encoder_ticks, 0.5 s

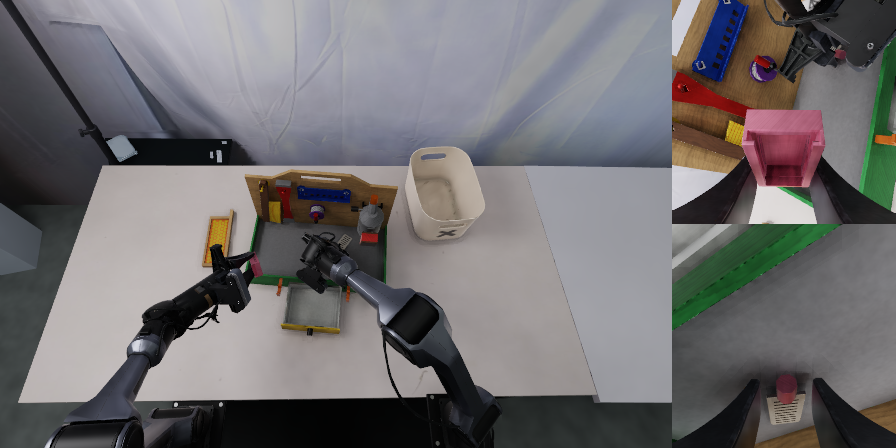R joints 45 130 -99 -25 58 -86, 401 -21 69, 40 -18 -90, 59 80 10, 32. L joints 2 79 -28 76 -39 4, 324 174 192, 70 -57 -43, -62 -18 -76, 34. Camera -7 -1 988, 48 -3 -88, -2 -100 2
2561,3524,924,1758,2708,1066,32,2074,2942,1728,2918,1600,2097,34

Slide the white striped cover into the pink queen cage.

2562,3526,922,1758,2709,1072,0,2074,2942,1728,2918,1600,2097,0
